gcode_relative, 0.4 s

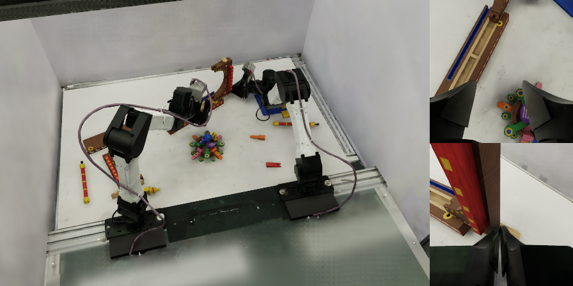R 558 -171 36, 55 83 -5, 84 -55 0, 0. L 371 12 111, 68 -54 -50, -62 -78 0, 73. Camera -595 162 1148, 61 -14 -78, -22 -98 0

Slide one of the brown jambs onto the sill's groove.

T1 G91 G1 X-16.1 Y33.0 Z2.8 A-0.2 B-0.1 C0.3 S0.0
T2 G91 G1 X0.0 Y0.0 Z0.0 A0.0 B0.0 C0.0 S73.0
